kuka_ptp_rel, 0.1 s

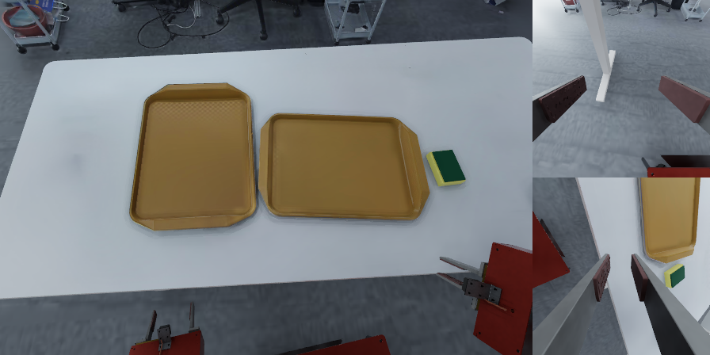R joints 145 -88 -109 -116 20 135 -40, 447 -214 114, 51 8 -86, 82 -32 46, 26. L joints -68 -90 103 -105 20 37 -22, 489 395 -164, 75 -1 -66, 1 -100 2, 94. Torso joints 583. Base. Camera 439 186 711, 41 -12 -90, -19 -98 4

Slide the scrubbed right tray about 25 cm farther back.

R: GRIP(26.3)
SET_base({forward 4.8, left -0.9, turn_left 0.54})
